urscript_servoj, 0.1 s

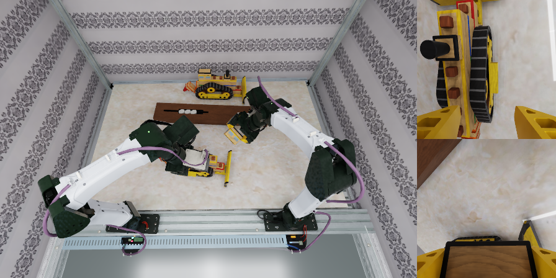R joints 20 96 77 -50 -22 61, 333 -110 134, 17 46 -87, -54 -69 -47, 63. L joints -48 78 77 -72 3 51, 172 82 194, 13 -25 -96, -96 19 -18, 44. Camera -102 2 848, 49 1 -87, -1 -100 -1
servoj([0.3568, 1.6816, 1.3419, -0.8676, -0.3778, 1.0675]) # right
rq_move(83) # right
servoj([-0.8371, 1.3640, 1.3369, -1.2518, 0.0544, 0.8926]) # left
rq_move(135) # left

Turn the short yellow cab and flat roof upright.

servoj([0.3981, 1.6554, 1.3061, -0.6848, -0.2946, 0.8900]) # right
rq_move(196) # right
servoj([-0.8794, 1.4325, 1.3161, -1.1784, 0.1062, 0.9271]) # left
rq_move(134) # left
